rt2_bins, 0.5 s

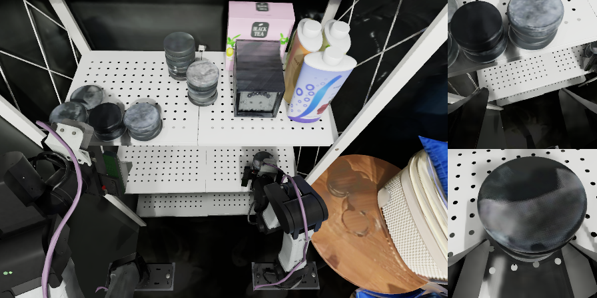R 359 -176 16, 94 -10 -32, -11 -99 -2, 86. L 209 220 433, 89 -24 -38, -26 -97 0, 86. Camera -32 -14 926, 48 -2 -88, -1 -100 2

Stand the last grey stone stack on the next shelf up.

0 139 125 128 128 128 127 0 128 128 128 128 128 128 0
